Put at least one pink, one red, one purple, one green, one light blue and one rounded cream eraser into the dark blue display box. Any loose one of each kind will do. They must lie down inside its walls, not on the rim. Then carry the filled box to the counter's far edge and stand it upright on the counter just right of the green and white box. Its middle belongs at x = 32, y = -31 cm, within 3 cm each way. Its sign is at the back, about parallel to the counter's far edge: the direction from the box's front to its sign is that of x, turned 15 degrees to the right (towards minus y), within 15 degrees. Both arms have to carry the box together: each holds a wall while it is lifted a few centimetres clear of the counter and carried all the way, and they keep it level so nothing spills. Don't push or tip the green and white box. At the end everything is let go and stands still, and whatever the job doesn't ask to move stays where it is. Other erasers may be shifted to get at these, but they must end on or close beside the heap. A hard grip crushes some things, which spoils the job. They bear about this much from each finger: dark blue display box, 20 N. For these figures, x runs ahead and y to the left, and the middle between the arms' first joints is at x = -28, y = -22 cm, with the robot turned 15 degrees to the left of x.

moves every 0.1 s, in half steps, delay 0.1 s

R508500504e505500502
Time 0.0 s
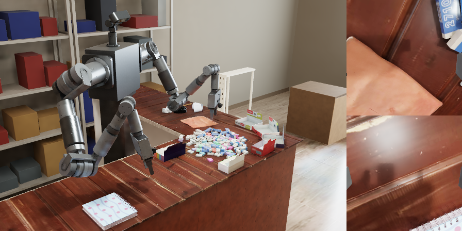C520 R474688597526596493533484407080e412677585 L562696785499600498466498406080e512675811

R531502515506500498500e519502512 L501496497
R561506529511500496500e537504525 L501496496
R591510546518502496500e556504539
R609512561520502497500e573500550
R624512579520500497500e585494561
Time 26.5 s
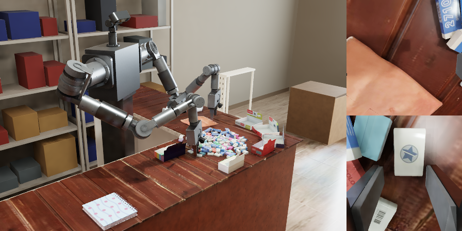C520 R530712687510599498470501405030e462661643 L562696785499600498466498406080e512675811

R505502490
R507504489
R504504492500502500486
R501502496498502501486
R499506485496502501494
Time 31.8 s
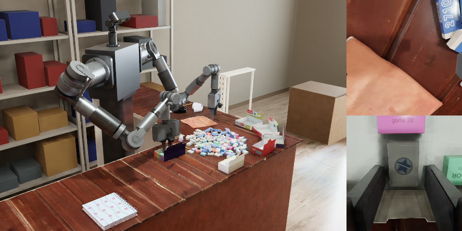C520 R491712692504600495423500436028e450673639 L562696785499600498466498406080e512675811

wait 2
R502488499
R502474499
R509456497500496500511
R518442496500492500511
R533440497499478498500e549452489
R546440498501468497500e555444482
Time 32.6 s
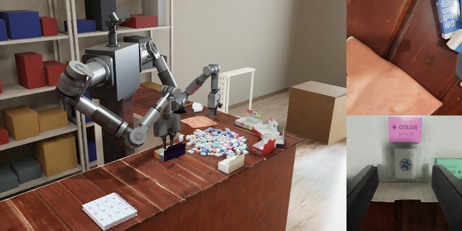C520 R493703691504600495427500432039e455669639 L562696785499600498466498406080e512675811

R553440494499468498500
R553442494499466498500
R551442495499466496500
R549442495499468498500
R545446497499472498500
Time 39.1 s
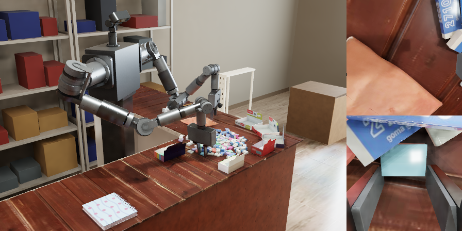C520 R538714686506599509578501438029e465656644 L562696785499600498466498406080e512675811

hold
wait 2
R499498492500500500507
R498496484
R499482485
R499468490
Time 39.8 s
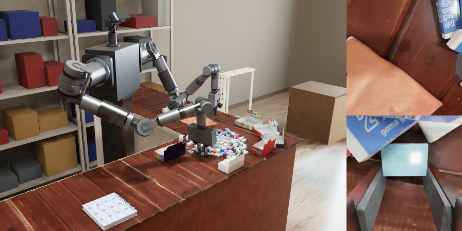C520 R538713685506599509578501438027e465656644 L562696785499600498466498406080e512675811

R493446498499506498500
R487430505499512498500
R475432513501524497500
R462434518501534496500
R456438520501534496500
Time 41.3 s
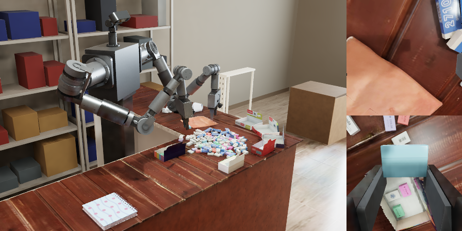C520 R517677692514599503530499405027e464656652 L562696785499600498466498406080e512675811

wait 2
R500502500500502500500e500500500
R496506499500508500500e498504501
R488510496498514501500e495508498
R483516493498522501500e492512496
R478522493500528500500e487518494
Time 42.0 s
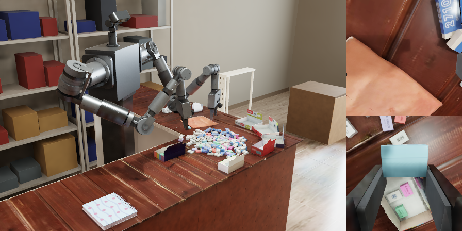C520 R516678691514599501522498402027e463657651 L562696785499600498466498406080e512675811

R474526492500530500500e483522493
R469528490498534501500e481524494
R465530491498538501500e480526492
R461534491499542498500e476530492
R456534490499542498500e473532490
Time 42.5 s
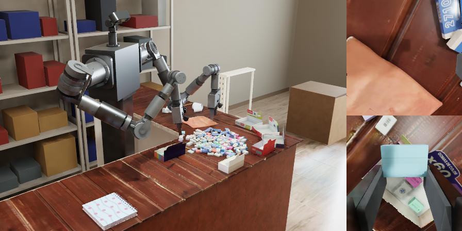C520 R509683689514599496493497400027e460662649 L562696785499600498466498406080e512675811

R454536491499542498500e473530490
R455534493499542496500e473530490
R453532493499540496500e472528493
R451532494499540496500e472528493
R453530493499538496500e474526492
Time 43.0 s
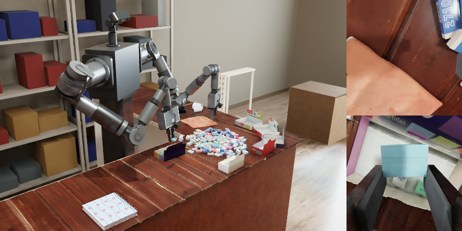C520 R498692687514598490453498412027e453669647 L562696785499600498466498406080e512675811

R458526496499534498500e475522494
R461524497501528497500e476520493
R464520496501524496500e478518493
R471516495499520498500e483514495
R478512499499516498500e487510498
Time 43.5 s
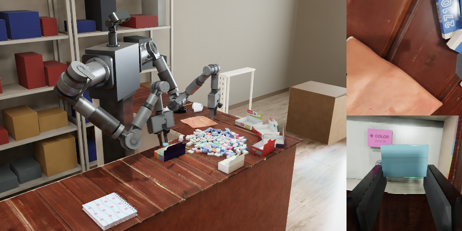C520 R487698686514598485427500431027e447675645 L562696785499600498466498406080e512675811

R489508500499508498500e491506499
R494504500e496504499
hold
hold
hold
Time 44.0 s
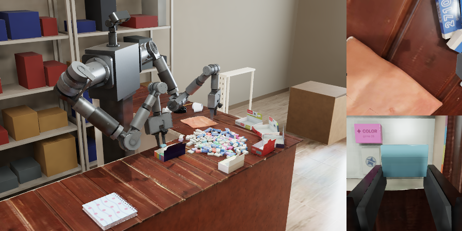C520 R484700685514598484424500435027e445676645 L562696785499600498466498406080e512675811

hold
R506504494
R514508486
R517510483
R517510483
R516510484e513494470
R514512485e514492467
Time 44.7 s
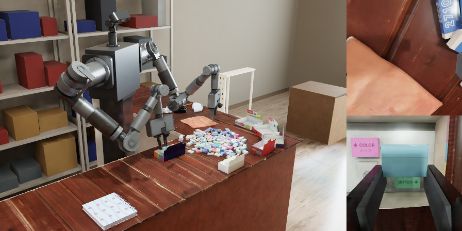C520 R487702682513598484424500436027e445677642 L562696785499600498466498406080e512675811

R512518485
R506522492
R500524494
R497524492
R495524493e496504478
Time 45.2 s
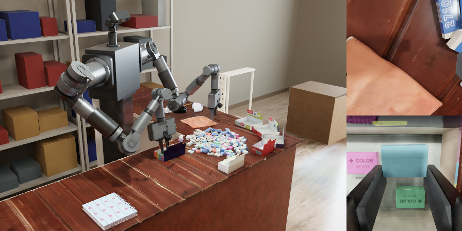C520 R489706680514598484424500436027e445677637 L562696785499600498466498406080e512675811

R497524497e499502479
R501520496
R501518497
R499510498500500500514
R498504501501500502508
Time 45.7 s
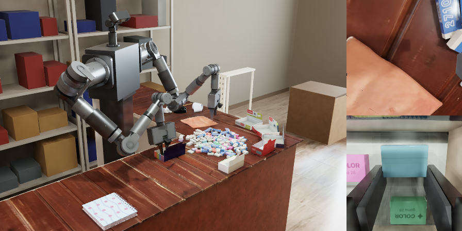C520 R489712679514598484424500435031e444678634 L562696785499600498466498406080e512675811

hold
hold
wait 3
R500490500
R501482502
R504470505
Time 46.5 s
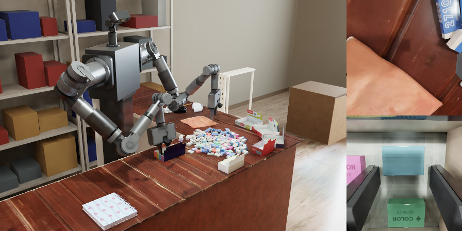C520 R489712679513598484423500436036e444678633 L562696785499600498466498406080e512675811

R503460508
R499456503508500504482e529478492
R492460496513500508482e524480479
R499476490506502504493
R503494497
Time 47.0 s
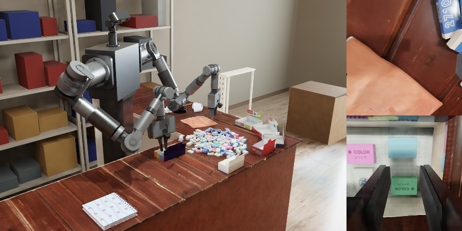C520 R487702680509599490424500436020e449674633 L562696785499600498466498406080e512675811

hold
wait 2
R496498495e500500489
R484492484503500497500e502496470
R470486470e503492444
R458486453501500497500e506486426
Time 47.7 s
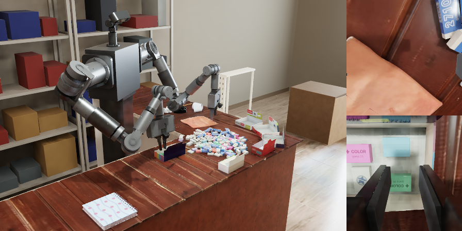C520 R485701678510599491423502436020e450673628 L562696785499600498466498406080e512675811

R445486441e503482412
R437488431e499480407
R438492433496500501500e496478417
R444496439e495480432
R467498461496500501500e496488459
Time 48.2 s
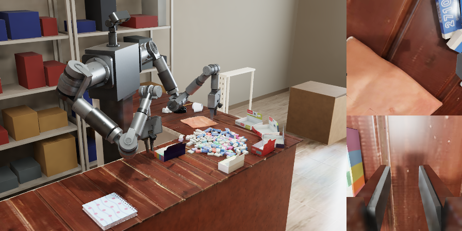C520 R469698664509599492423502436020e450669609 L562696785499600498466498406080e512675811

R489498481e498494484
R499500496
hold
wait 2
L505500496501500496500e500500506
L514500485502500487500e502502518
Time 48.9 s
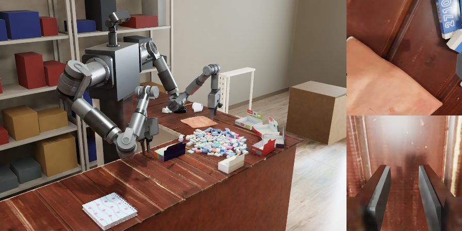C520 R466698660509599490423500436020e450667604 L563696785500600498466498406080e512675812

L521500469503502478500e503502533
L519504451501506472500e504502547
L504510435498508469500e503500556
L480518426493512475500e501500557
L455528421490516482500e500500553
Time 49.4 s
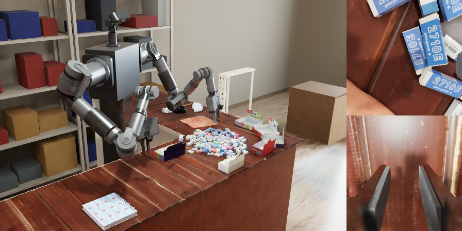C520 R466698660509599490423500436020e450667604 L566697771523597495463504407080e513675821

L441530430490516489500e498498547
L439530447492514496500e499498539
L456520471496508499500e498498524
L482508491e498500511
L496502499
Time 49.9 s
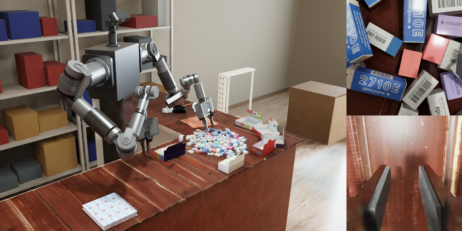C520 R466698660509599490423500436020e450667604 L555702757529595485455500411080e513674830

hold
hold
hold
L501502497497500497460
L501504497496500495460
L497506499499500496470
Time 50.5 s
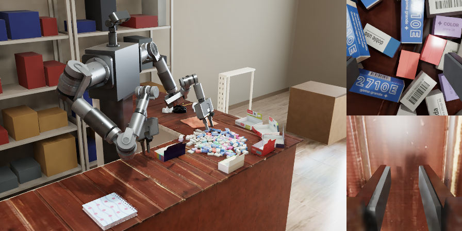C520 R466698660509599490423500436020e450667604 L554703756530594484454499411053e512675831

L497504499498500494486
L497504499498500494494
L497506499498500494500
L499506496
L497506497497500499500
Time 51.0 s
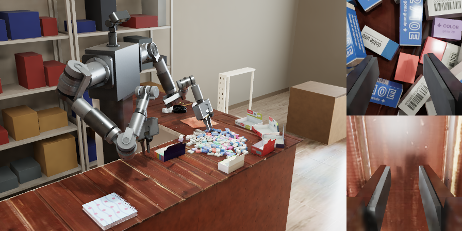C520 R466698660509599490423500436020e450667604 L554704755535592482454500411032e509676833

L499504498
L498504501499498498500e481516488
L498504501e480516486
L494506496
L499506498
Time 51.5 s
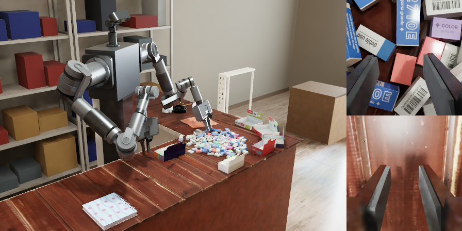C520 R466698660509599490423500436020e450667604 L554705755536591482455500411032e506679832

L500504500
L500504500
hold
L500504500
L500506500
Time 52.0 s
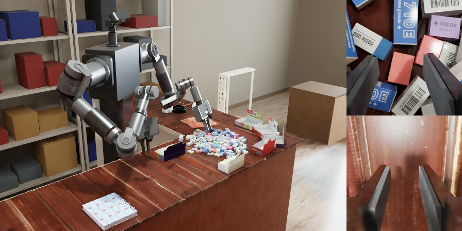C520 R466698660509599490423500436020e450667604 L554705754536591481455499411032e506679832

L498506501
L498506501
L500504500
L501504502
L500504500
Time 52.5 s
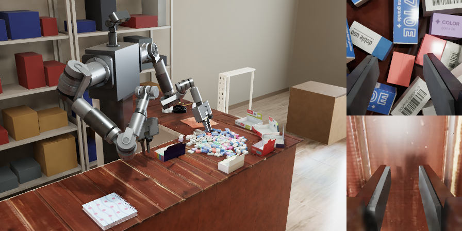C520 R466698660509599490423500436020e450667604 L554707755536591481455499411032e505679833

L500506500
L500506500
L500504500
L500504500
L500506500
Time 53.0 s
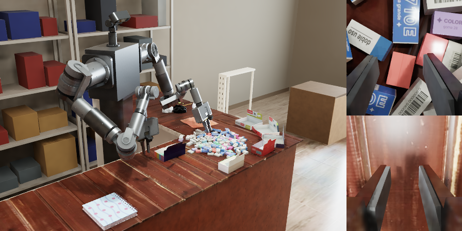C520 R466698660509599490423500436020e450667604 L554708754536591481455499411032e505680833

L499506503
L499504503
L500504500
L500504500
L500506500
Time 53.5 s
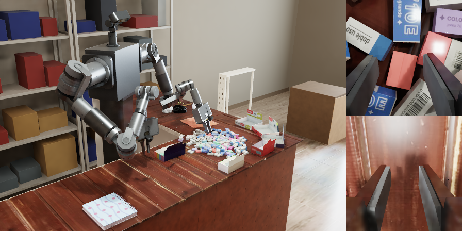C520 R466698660509599490423500436020e450667604 L554709755536591481455499411032e504680833

L500506500
L500506500
hold
hold
L500504500
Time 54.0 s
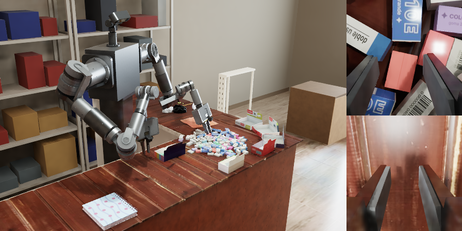C520 R466698660509599490423500436020e450667604 L554710755536591481455499411032e504680834

L500504500
L500504500
L500506500
L500506500
L500500500
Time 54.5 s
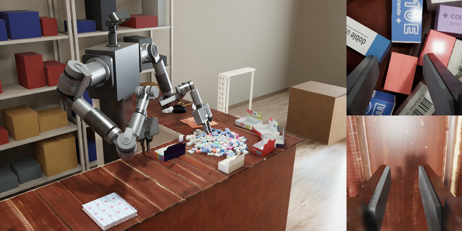C520 R466698660509599490423500436020e450667604 L554711754537591481455499411032e503680834

L500500500
L500500500
hold
L497500503501506504500
L493502505505510507500
L496502506505510507500
L497500503505508507500
L498500505505508507500
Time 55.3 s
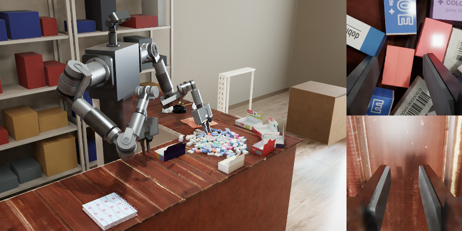C520 R466698660509599490423500436020e450667604 L552711755531593481449499414032e506679835

L497500503504508505500
L497500503504508505500
L497500503502508506500
L497500503502506506500
hold
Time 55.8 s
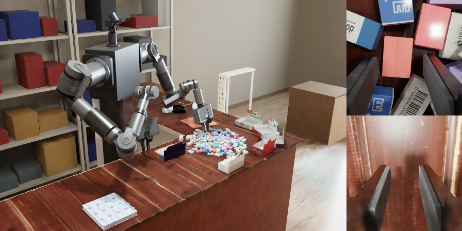C520 R466698660509599490423500436020e450667604 L551712756524595482443499418032e508677835

L499500503503504503500
L497500503504506505500
L499498503503506503500
L499500503503508503500
L497500503504508505500
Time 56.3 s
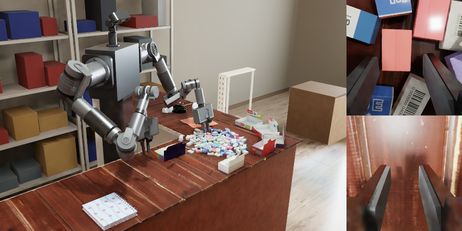C520 R466698660509599490423500436020e450667604 L550712756520597483438499421032e510675834

L498500505506506504500
L499500503503506503500
hold
hold
hold
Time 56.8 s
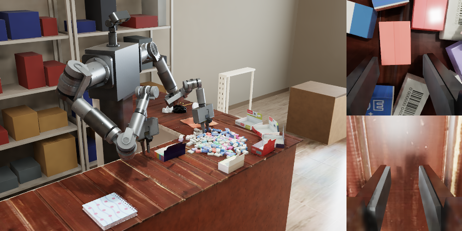C520 R466698660509599490423500436020e450667604 L549712757516598485435499424032e512674834

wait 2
L504500499
L503500497
L503500497
L503502497
L504502499
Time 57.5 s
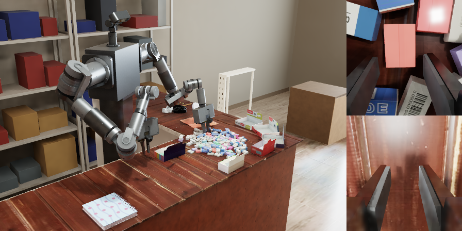C520 R466698660509599490423500436020e450667604 L550712757516598486435500424032e513674834

L504502499
L503500497
L503500497503500501500
L503502497
L503502497
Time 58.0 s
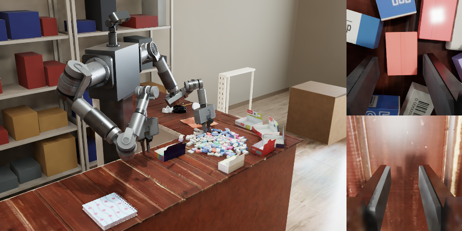C520 R466698660509599490423500436020e450667604 L551713757516598487435500424032e513673833

L501504497
hold
L500500500
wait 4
L500498500
L500498500500500500483
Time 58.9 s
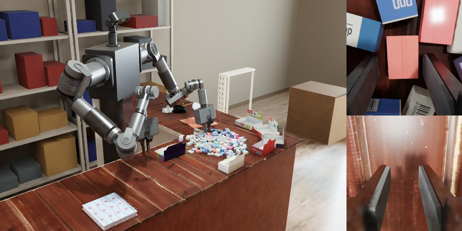C520 R466698660509599490423500436020e450667604 L552713756516598487435500424032e514673833

L500500500500500500484
L500500500500500500494
hold
hold
hold
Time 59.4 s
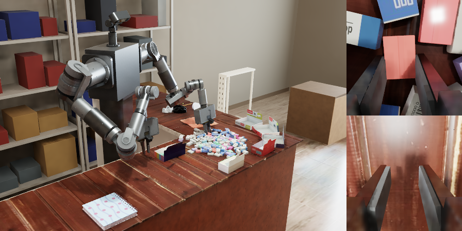C520 R466698660509599490423500436020e450667604 L552713756516598487435500424019e514673832

L500488500500500500506
L500476500
L497458492497502503500
L493446487494506506500
L489444476487510511500
L482448466481516517500
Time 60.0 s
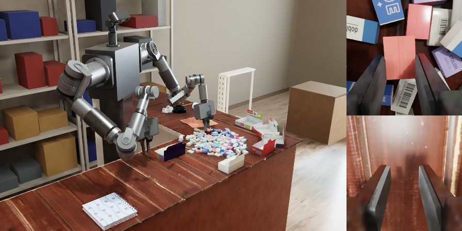C520 R466698660509599490423500436020e450667604 L550706755512598485434497425019e517671830

L480452467479516518500
L483454470480512516500
L492474484490506508500
L503492497
hold
